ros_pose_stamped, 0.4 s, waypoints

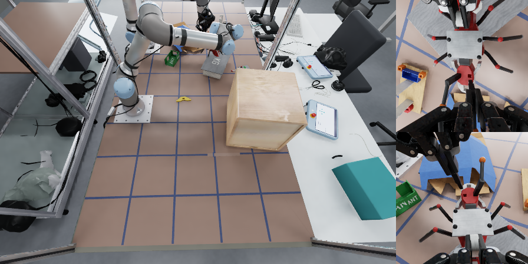R 585 70 202, -36 62 -70, 89 45 -6, 11. L 518 143 254, 13 16 -98, -87 -45 -19, 8. Camera 421 -1124 993, 3 49 -87, 100 -3 2
right_pose: {position: {x: 0.5846, y: 0.0701, z: 0.2024}, orientation: {x: -0.491, y: -0.780, z: -0.179, w: 0.345}}
right_gripper: {position: 0.0111}
left_pose: {position: {x: 0.5180, y: 0.1431, z: 0.2540}, orientation: {x: -0.852, y: 0.513, z: -0.016, w: 0.104}}
left_gripper: {position: 0.0080}

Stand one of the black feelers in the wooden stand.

right_pose: {position: {x: 0.5852, y: 0.0703, z: 0.2025}, orientation: {x: -0.493, y: -0.777, z: -0.183, w: 0.346}}
right_gripper: {position: 0.0002}
left_pose: {position: {x: 0.5180, y: 0.1431, z: 0.2620}, orientation: {x: -0.852, y: 0.513, z: -0.021, w: 0.103}}
left_gripper: {position: 0.0003}
